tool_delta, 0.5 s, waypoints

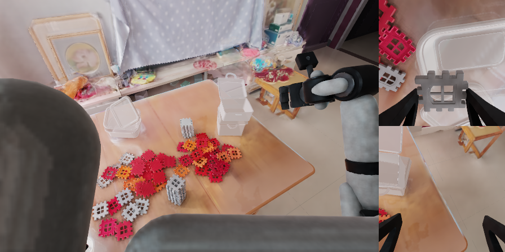R 340 362 477, 14 68 72, 98 -21 1, 89. L -332 585 134, 0 100 -1, -52 -1 -86, 52. Base. Camera 681, 0 72 69, 100 0 0

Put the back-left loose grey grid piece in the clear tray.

R500500500 L505514506500499490494 B500500500
